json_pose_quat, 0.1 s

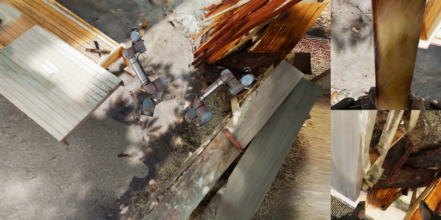R 200 -663 477, 61 -48 -63, 27 87 -41, 88. L 520 479 326, 60 9 -80, 16 96 23, 50. Camera -804 84 1822, 37 -1 -93, 16 -98 8
{"right": {"position": [0.200, -0.663, 0.477], "rotation": [0.355, 0.054, 0.900, -0.246], "gripper": 0.088}, "left": {"position": [0.520, 0.479, 0.326], "rotation": [0.309, 0.111, 0.941, 0.084], "gripper": 0.050}}

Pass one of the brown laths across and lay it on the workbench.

{"right": {"rotation": [0.356, 0.053, 0.900, -0.246], "gripper": 0.087}, "left": {"position": [0.551, 0.372, 0.342], "rotation": [0.333, 0.238, 0.907, 0.096], "gripper": 0.010}}
